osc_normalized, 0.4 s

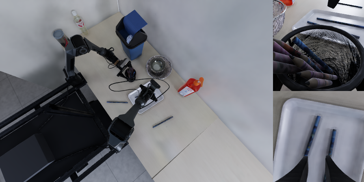R 395 -159 83, 29 9 -95, 11 -99 -6, 25. L 373 64 67, 23 -88 -41, -97 -26 0, 86. Camera 191 -265 911, 16 21 -97, 79 -61 0

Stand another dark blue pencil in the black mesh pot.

[0.022, -0.071, -0.061, -0.050, 0.183, -0.091, 0.48, 0.000, 0.000, 0.000, 0.000, 0.000, 0.000, -0.39]
